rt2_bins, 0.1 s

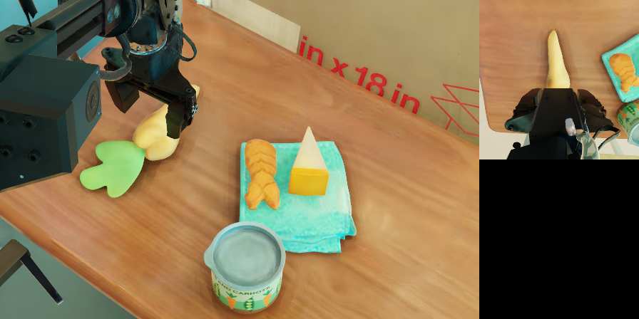R 311 157 66, -2 0 -100, 9 -100 0, 51. Camera 23 -163 606, 45 34 -83, 60 -80 0

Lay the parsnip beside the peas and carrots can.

0 128 128 127 128 128 128 0
